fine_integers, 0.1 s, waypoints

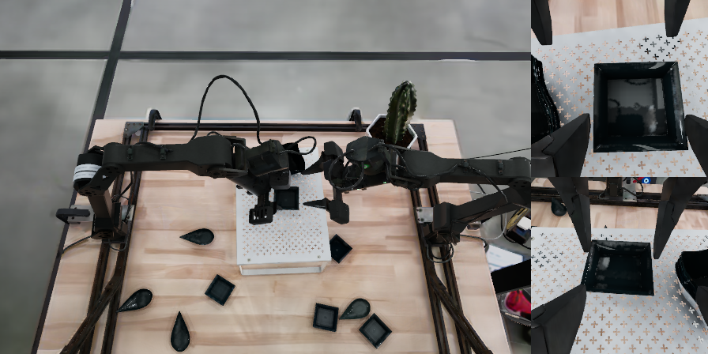R 47 -73 239, 1 85 -53, 100 2 5, 73. L 32 -5 224, 0 -53 -85, -100 5 -3, 60. Camera -305 24 1040, 43 0 -90, 1 -100 0
4744,-7281,23863,-15739,-16520,-9271,7328,3182,-520,22429,18552,-19620,5612,5995

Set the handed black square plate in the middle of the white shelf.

4197,-7617,23624,-15737,-15919,-9267,7437,3840,-751,22522,18632,-19522,5565,4900
